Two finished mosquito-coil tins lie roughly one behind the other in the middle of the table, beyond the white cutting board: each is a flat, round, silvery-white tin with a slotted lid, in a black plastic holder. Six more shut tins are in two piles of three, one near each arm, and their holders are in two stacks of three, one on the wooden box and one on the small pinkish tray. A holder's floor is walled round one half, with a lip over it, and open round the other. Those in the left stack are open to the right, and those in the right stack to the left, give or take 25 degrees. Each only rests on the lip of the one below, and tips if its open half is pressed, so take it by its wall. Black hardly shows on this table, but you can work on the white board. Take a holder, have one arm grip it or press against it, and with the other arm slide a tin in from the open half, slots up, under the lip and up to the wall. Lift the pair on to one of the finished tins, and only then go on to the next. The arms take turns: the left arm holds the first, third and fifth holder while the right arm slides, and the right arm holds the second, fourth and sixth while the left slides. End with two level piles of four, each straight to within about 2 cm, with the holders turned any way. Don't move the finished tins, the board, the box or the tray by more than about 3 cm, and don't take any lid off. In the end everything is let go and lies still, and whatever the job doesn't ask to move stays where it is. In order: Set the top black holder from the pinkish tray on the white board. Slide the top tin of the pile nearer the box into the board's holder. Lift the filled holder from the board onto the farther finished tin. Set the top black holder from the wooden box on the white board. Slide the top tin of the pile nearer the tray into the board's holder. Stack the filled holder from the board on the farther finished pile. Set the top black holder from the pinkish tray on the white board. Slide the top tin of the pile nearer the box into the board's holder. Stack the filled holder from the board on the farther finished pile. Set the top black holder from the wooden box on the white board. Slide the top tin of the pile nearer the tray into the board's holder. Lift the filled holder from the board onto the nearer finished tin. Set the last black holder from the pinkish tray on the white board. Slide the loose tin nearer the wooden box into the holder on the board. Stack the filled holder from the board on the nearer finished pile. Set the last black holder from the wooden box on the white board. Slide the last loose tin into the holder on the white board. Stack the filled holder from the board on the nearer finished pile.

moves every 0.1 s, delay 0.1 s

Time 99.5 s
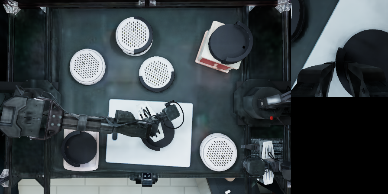C588 R595704198460591501499501400050 L504710236515598510454498589016

L516491502500500496490
L513490501499500496490
L511487502499500496490
L510486502499500496490
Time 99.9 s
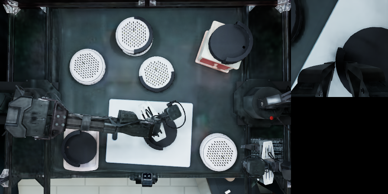C588 R595704198460591501499501400050 L506711236514598510454498589016

L510486501500500496490
L510486501500500496490
L509486500500500496490
L507489500499500496490
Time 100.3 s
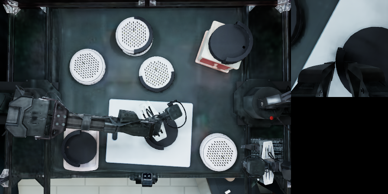C588 R595704198460591501499501400050 L506710237515598510454498589015

L505490500500500497490
L504491501
L502492500
L501495499
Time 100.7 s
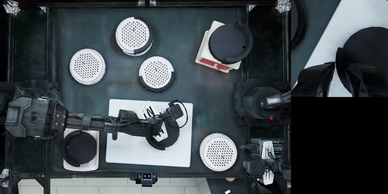C588 R595704198460591501499501400050 L508709237517598510454499589015

L501497500
hold
hold
hold
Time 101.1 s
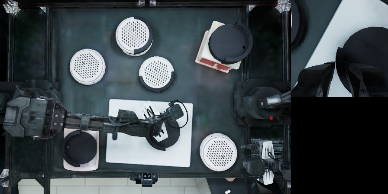C588 R595704198460591501499501400050 L508708237518598510454499589015

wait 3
L500506499
L500511500
L499511500500500500525
L497511500500500501525
L495510501500499502519
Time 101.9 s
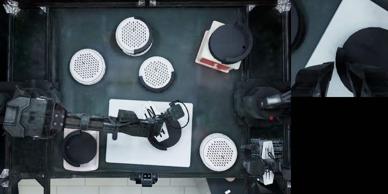C588 R595704198460591501499501400050 L510708236521597510454501589028

L493511501500500503500
L494511501500500503500
L493511501500500503500
L494510501500500503500
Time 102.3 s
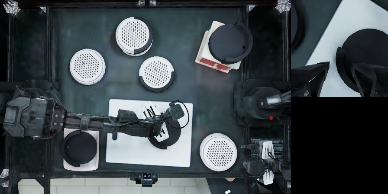C588 R595704198460591501499501400050 L509708236521597510454501589038

L496502500
L498495501500501501500
L506483495502505498500
L513471490502508495500
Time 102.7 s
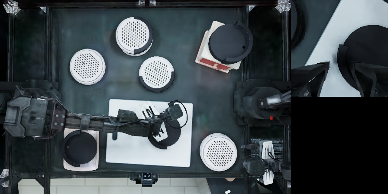C588 R595704198460591501499501400050 L508709237518598510455499589038

L525470480503512492500
L532473469503515490500
L528481472502513491500
L528492471502513492469
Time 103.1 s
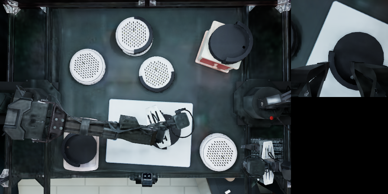C588 R595704198460591501499501400050 L514702231526596510466499594038

L532495471502513491469
L534495470502514491481
L534495467501515490500
L535493465501515490500
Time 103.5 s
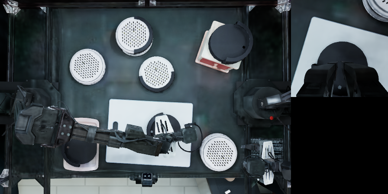C588 R595704198460591501499501400050 L524702223535593508481499598004

L534493466500514490500
L534494466500513490500
L534493466499514490500
L532493467499513490500
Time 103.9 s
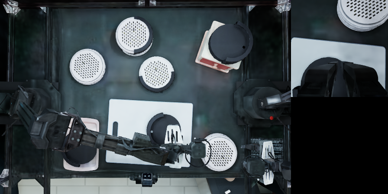C588 R595704198460591501499501400050 L535702213545589502497499600004

L523492477499509493500
L519494480499507494500
L518496481499507494500
L517496482499507494500
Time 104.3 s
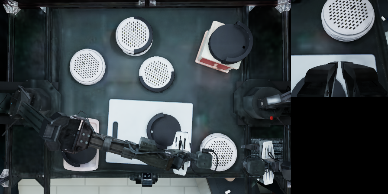C588 R595704198460591501499501400050 L542703206550587497508499600004

L515496482499506494500
L513494483498505495500
L510492487499504496500
L508493488499503496500
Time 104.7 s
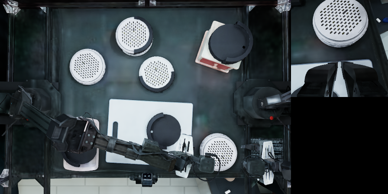C588 R595704198460591501499501400050 L546705203553585494513499599004

L507495490499503496500
L507496490499503496500
L507496489499503496500
L507496489499503497500
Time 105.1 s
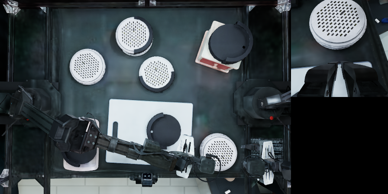C588 R595704198460591501499501400050 L547707202554584493515499599004

L506493490499503497500
L505491492499502497500
L504489493499502497500
L503490494499501497500
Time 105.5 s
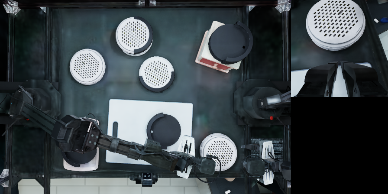C588 R595704198460591501499501400050 L548708201554584492517499599004

L504490494499501497500
L503489493499501497500
L502492494
L502492496
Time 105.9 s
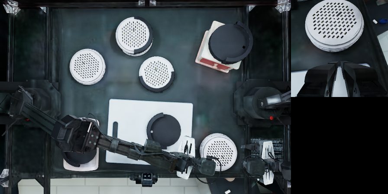C588 R595704198460591501499501400050 L548707200555583491517499598004

L502492498
L501495500
L501495500
L501495500
L501496501
L501497501
L501496500
L501497501
L500498500
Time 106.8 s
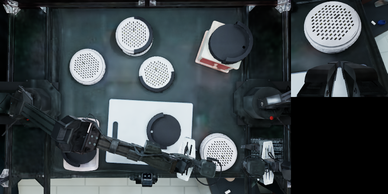C588 R595704198460591501499501400050 L549706199556582491518499598004

L500498500
hold
hold
hold
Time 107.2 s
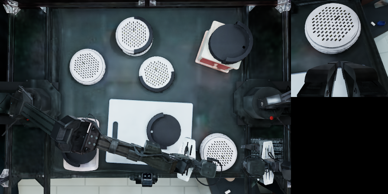C588 R595704198460591501499501400050 L549706199556582490518499598004

hold
R499510500 L499511501
R499519500 L499520500
R498521502 L498522500
R497516503 L497521500
R491510504 L497518501
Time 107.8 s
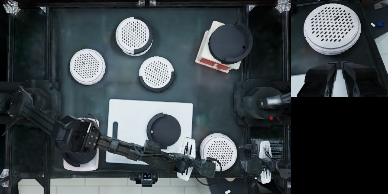C588 R595709197460591500500500400050 L550707199558581490518499598004

R484506504 L496518502501500503500
R479503504 L496517502501500503500
R479503505 L497517501501500503500
R481503504 L497516500500500503500
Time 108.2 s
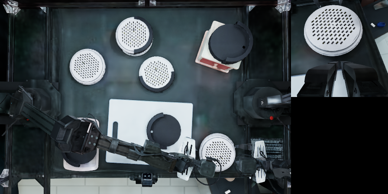C588 R591710197460591500500499400050 L550707198558581490518499598004

R486502504 L497517500500500503500
R489502504 L500515502501500503500
R490501504 L502514504501500503500
R489501505 L506511506
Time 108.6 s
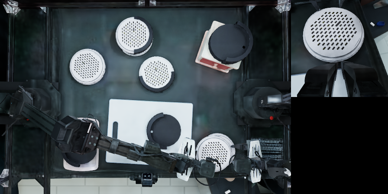C588 R587710197460592499501499400051 L549708198557581489518500598004

R487500505 L508510508
R486500505 L509509510
R485499506502503501500 L510508513
R484499506502504501500 L510508514
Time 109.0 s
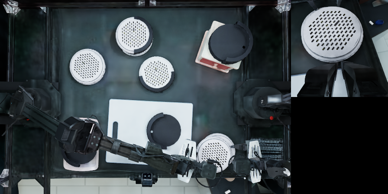C588 R587710197461592498503500400051 L549708196555583489519501598004

R485499507501504501500 L509509515
R484499506501505502500 L509508515
R485499507501505502500 L509509516
R485499507501504502500 L510508516
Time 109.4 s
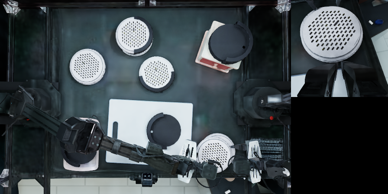C588 R587711197462592498504500400051 L549708196555583489519501598004

R485498506501504502500 L510508516
R484498506501504502500 L509509516
R485498506501504502500 L509509516
R485499507501504502500 L509508516
R485498506501504502500 L510507516
R484498506501505502500 L509509516
R489499506501505502500 L509499516
R494499506501505502500 L509491516
R503499506501504502500 L508483515
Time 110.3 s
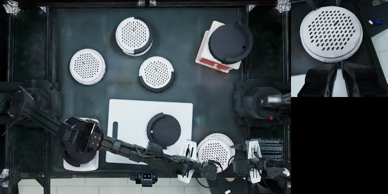C588 R587710197462592499503500400051 L549707196554583489520501598004

R510498505501503502500 L507479514
R509498503 L505485512
R507493502 L497492507
R503489503 L491498501
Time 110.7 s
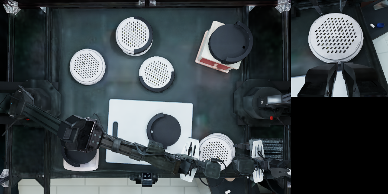C588 R590710198460591501500501400051 L551702199556582490518500598004

R502487501 L488503500
R502488498 L488507498
R502491497 L489507496
R502493496 L490507496
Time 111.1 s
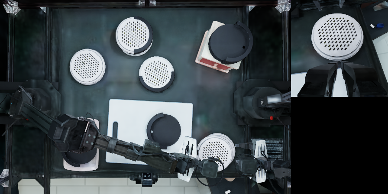C588 R590706199459591502499501400051 L548701200557582490518500598004

R501494497 L489507497
R501495497 L489506497
R501496497 L490507497
R501497497 L493507498
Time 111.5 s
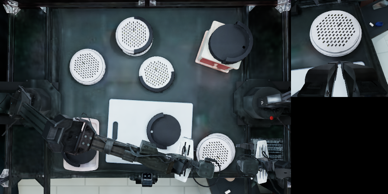C588 R590705199459591502499501400051 L546701199557582490518500598004

R501497497 L495506499
R501497496 L496506498
R501498497 L497506499
R500498497 L497506498
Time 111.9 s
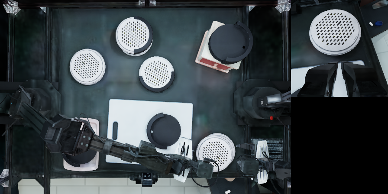C588 R591705199459591501499501400051 L545702199557582490518499598004

L497505499
L497505499
L498504500
L499502499
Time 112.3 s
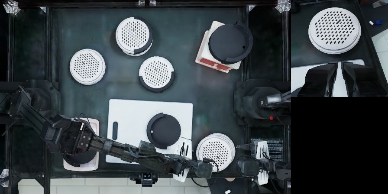C588 R591704198460591501500501400051 L545703199556582490518499598004

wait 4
R500502500 L502505499
R499502499 L505509498
R499512499 L506522498
R499522499 L507532499
R499521502 L505527499
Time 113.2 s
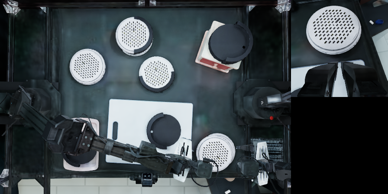C588 R591706197460591500500500400051 L545706198556582490518500598004

R499515505 L503517499
R499510506 L503509500
R499508507 L502508499
R499506507 L502508501
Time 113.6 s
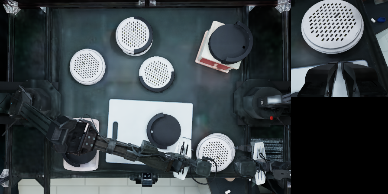C588 R591709196460591499501499400051 L546710198556582490518500598004

R499505508 L502507500
R499505507 L501508500
R497505507 L501507500
R495503505 L502503499
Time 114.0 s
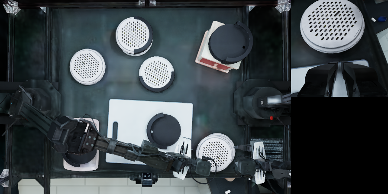C588 R591710196460591500501500400051 L546711198556582490518500598004

R490502504 L502501501
R485502503 L502499500
R483502503 L503500500
R485501502 L503501500
